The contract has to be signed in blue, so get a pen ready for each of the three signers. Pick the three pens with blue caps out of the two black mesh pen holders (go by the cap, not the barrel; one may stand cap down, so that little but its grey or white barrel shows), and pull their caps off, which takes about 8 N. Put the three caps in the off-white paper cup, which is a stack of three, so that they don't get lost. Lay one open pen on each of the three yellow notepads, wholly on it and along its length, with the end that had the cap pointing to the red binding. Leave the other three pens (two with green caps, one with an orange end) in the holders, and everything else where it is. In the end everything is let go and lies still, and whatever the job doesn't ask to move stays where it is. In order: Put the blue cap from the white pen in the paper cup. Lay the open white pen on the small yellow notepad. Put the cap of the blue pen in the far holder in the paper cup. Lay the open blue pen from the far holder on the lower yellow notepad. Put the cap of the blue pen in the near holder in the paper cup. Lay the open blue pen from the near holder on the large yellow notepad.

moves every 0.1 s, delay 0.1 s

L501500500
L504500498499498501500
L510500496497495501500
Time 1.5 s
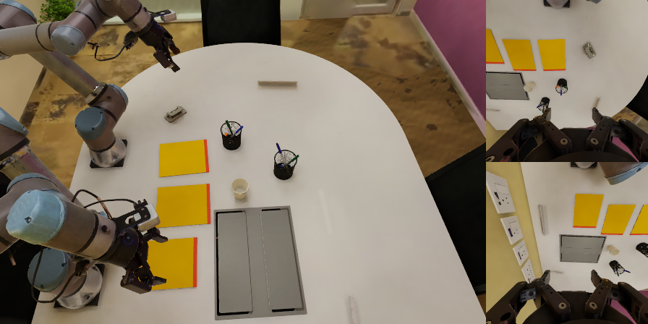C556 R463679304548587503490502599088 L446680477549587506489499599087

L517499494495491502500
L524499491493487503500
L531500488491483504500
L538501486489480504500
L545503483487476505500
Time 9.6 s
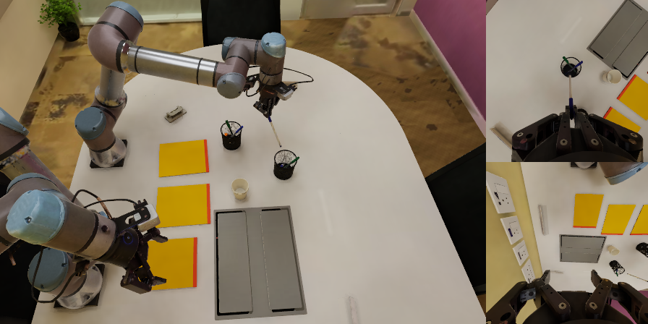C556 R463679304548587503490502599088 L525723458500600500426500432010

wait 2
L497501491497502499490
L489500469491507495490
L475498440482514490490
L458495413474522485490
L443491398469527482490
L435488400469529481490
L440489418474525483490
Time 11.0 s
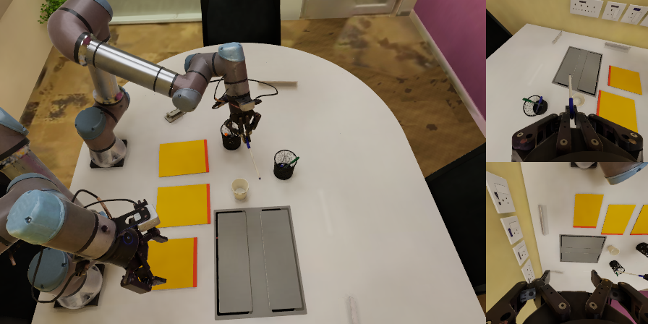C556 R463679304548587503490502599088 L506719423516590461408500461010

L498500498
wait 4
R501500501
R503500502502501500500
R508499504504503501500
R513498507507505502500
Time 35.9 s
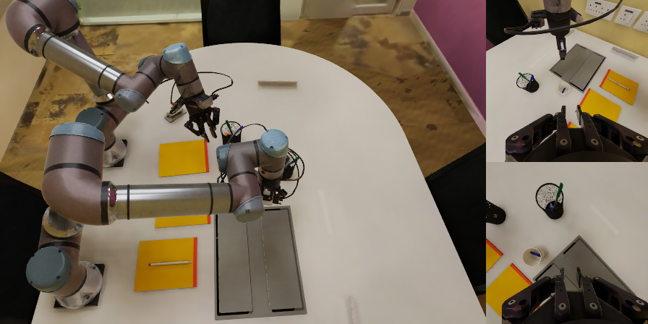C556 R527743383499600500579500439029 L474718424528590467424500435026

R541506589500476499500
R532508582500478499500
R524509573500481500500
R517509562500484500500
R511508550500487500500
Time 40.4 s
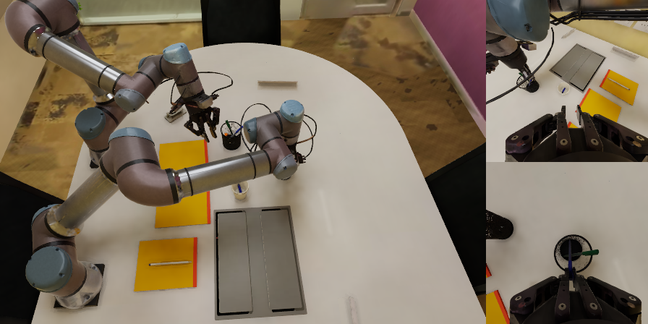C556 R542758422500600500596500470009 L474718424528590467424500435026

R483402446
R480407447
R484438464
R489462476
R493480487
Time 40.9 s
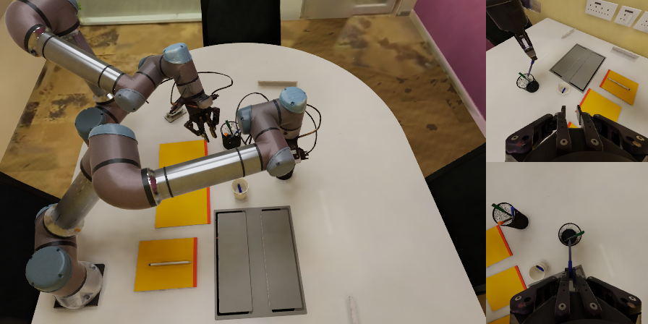C556 R538732409500600500595500470010 L474718424528590467424500435026

R496491493
R498497497
R499499498
hold
hold
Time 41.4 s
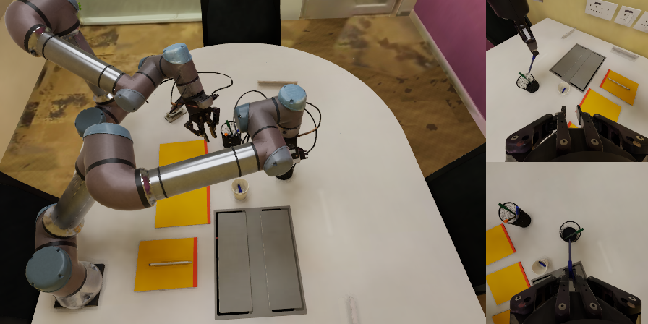C556 R536727405500600500596500470010 L474718424528590467424500435026

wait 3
R498501501501498500492
R492499502502494501492
R483497502504489503492
R472494503506482504492
R460492504509475506492
R449490505511469507492
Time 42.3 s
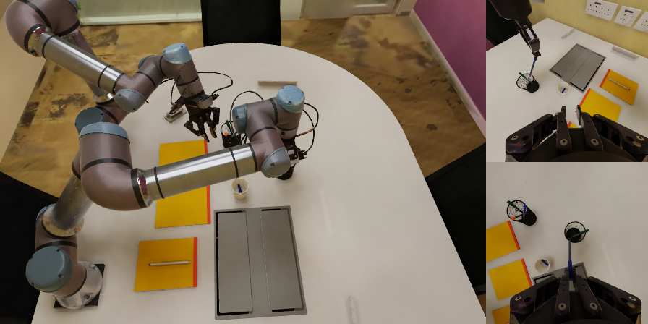C556 R533726406497600502598503479009 L474718424528590467424500435026

R440488506514464507492
R433487507517461507492
R428486507519459506492
R425486508521459505492
R425486508522459504492
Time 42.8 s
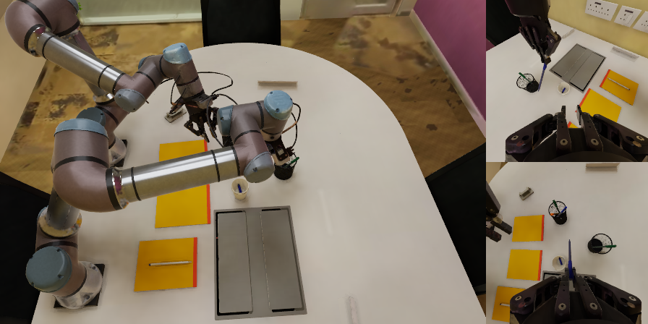C556 R515723407486598514598511517009 L474718424528590467424500435026

R428486508522462502492
R433487507521465501492
R441489507520470500492
R451491506517476499492
R464493504513482499492
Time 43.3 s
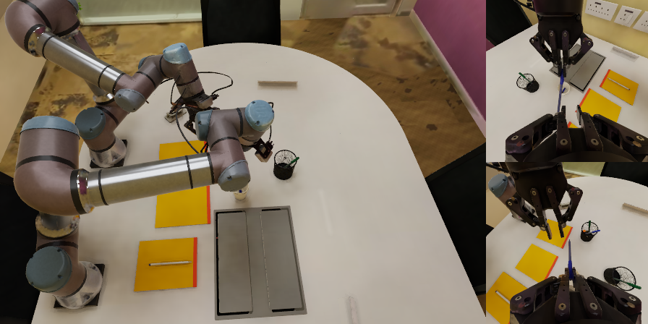C556 R494719409475593528584506555009 L474718424528590467424500435026

R476495503508489499492
R486497501504494500492
R493498501502497500492
R497499500
hold
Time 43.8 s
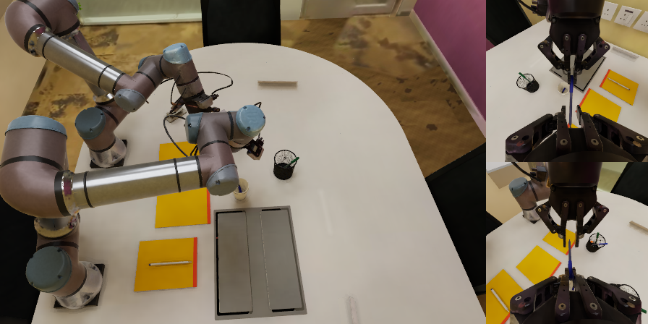C556 R486718410472590533576501565009 L474718424528590467424500435026

hold
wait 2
L503509496
L507526489
L509534486
L507531487
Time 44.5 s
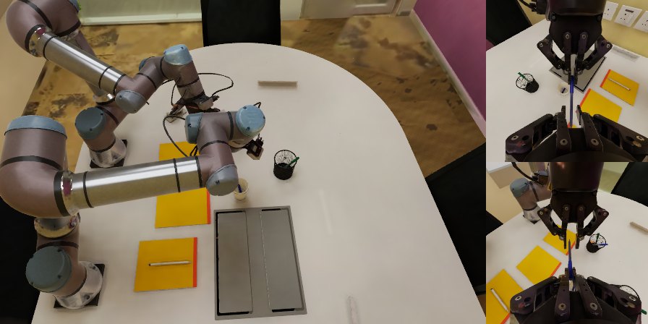C556 R486717410471590533576500565009 L475720423528590467424500435026

L505522491
L503513495
L501507497
L501504499
L500502499
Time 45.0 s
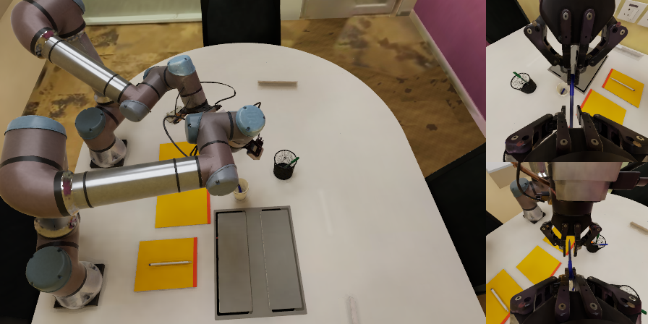C556 R486717410471590533576500565009 L477726420528590467424500435026

hold
hold
hold
hold
L500500501500500500475
L500500501500500500475
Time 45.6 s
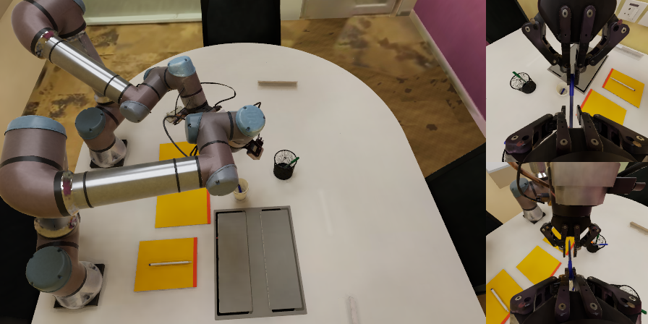C556 R486717410471590533576500565009 L477727420528590467424500435026

L500500501500500500475
hold
L500500501500500500489
L500500500500500500493
L500500500500500500493
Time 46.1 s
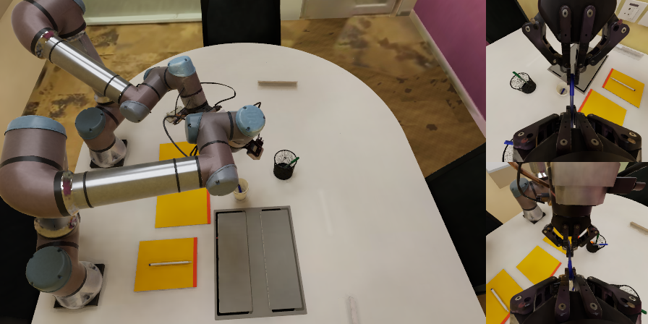C556 R486717410472590533576500565009 L477727420528590467424500435007

R501499498 L499501502500500500493
R503498496 L497502504
R504497495 L496503505
R505496494 L495504506
R504497494 L495503506
R504497495 L496503505
R504497495 L496503505
R504498495 L496502505
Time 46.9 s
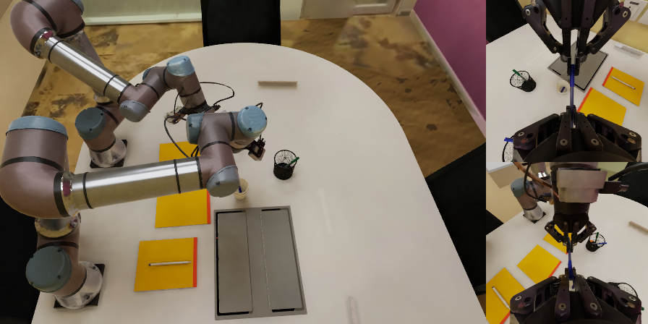C556 R488716408472590533576500565009 L475728422528590467424500435007

R503498496 L496502504
R503498496 L497502504
R503498497 L497501503
R503499497 L498501503
R502499497 L498501503
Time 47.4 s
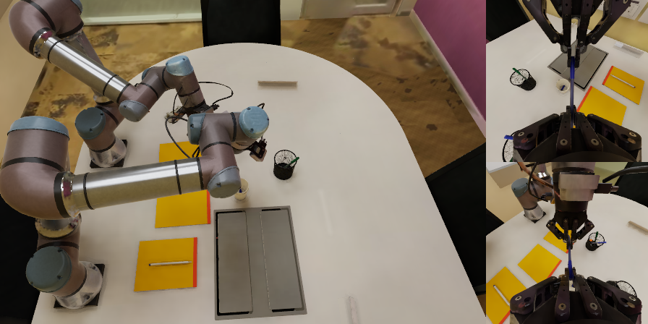C556 R489715407472590533576500565009 L474729423528590467424500435007

R502499497 L498501502
R502499497 L498501502
R502499497 L498501502
R502499497 L498501502
R503499497 L498500502
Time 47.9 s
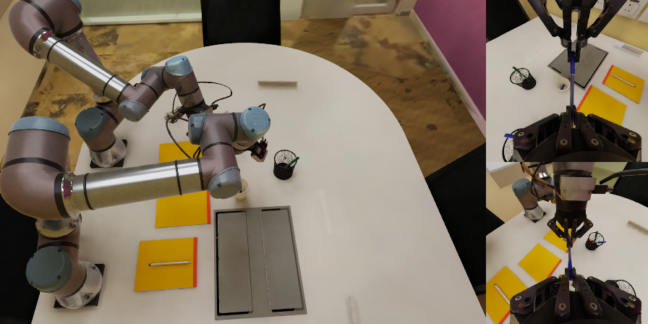C556 R489715406472590533576500565009 L473729424528590467424500435007

R503499497 L498500502
R503499497 L498500502
R502500498 L498500502
R501500498
hold
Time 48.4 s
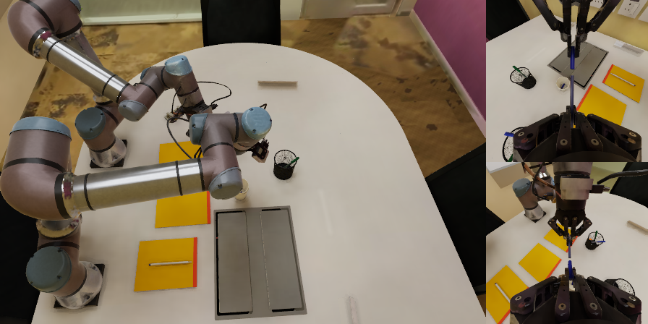C556 R490714405472590533576500565009 L473730425528590467424500435007

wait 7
L499502500500499501493
L495509502500496503493
L488520506501490507493
L480532510501484511493
L471544515502477515493
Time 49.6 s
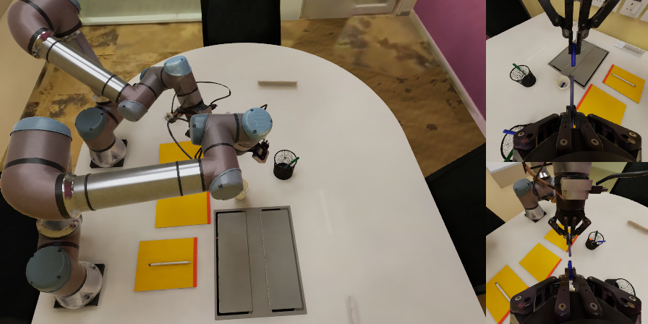C556 R490714405471590533576500565009 L472731425527590467425499434007

L463553520503471518493
L456561524505466520493
L450565529506462521493
L445567532508459521493
L443567535509458520493
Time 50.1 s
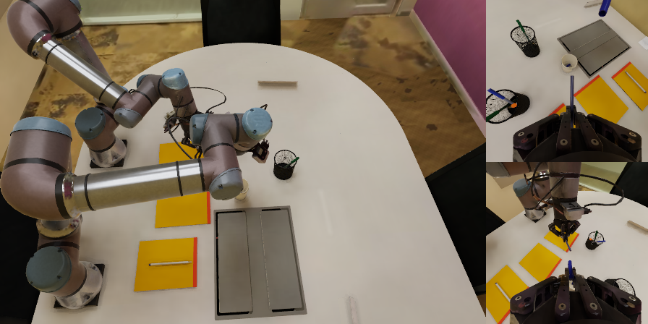C556 R490714405472590533576500565009 L460747431518596478451489413007

L442564537510458518493
L443559537511460516493
L447553536511463514493
L453545532511468511493
L461536528509474509493
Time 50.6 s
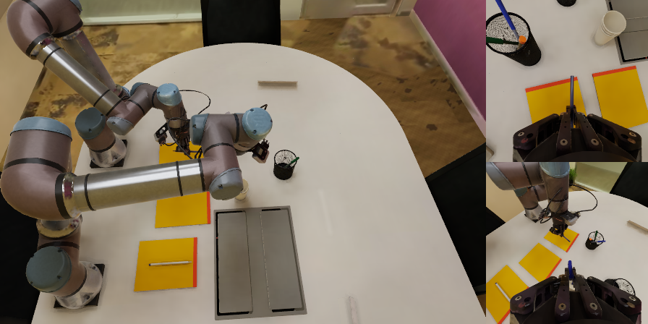C556 R490714405472590533576500565009 L443766442506600492493493400007

L471526521507481506493
L481517514505487504493
L488510508503493502493
L494505504502496501493
L497503502
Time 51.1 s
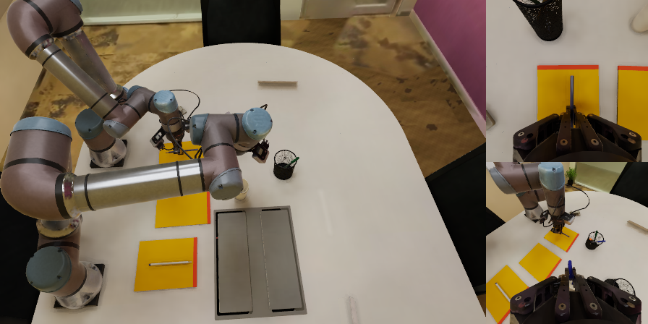C556 R490714405472590533576500565009 L435774447500600499513499401007

L498501501
hold
hold
hold
hold
